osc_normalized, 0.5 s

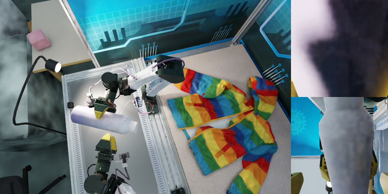R -246 101 223, 44 90 0, -1 0 -100, 92. L -269 200 206, -49 -87 -2, 7 -1 -100, 84. Camera -119 -15 922, 10 35 -93, 96 -27 0

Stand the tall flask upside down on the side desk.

[-0.011, -0.056, 0.008, 0.009, -0.005, -0.007, -1.00, 0.000, 0.000, -0.003, 0.000, 0.000, 0.000, 0.09]
